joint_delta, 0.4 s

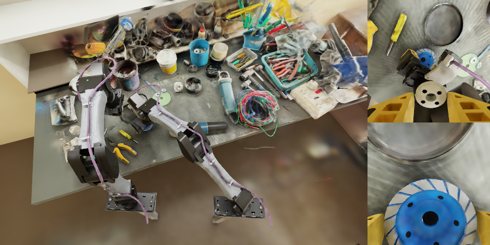R joints 50 152 139 -57 0 2, 377 219 30, 22 25 -94, 74 -67 0, 80. L joints 12 92 95 -77 4 -78, 334 286 237, 28 -1 -96, 96 -2 28, 27. Camera -120 -10 964, 48 3 -88, 5 -100 -1

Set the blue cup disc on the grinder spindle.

R494296323483538587469 L500500500500500500484
